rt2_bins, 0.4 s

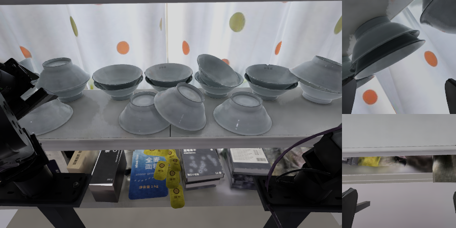R 106 -591 229, 84 -2 -55, 0 -100 3, 87. L 219 375 164, 68 7 -73, 47 72 50, 80. Camera -241 -10 408, 81 3 -59, 3 -100 -1

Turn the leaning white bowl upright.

0 128 128 128 128 128 128 0 137 91 121 154 114 99 24
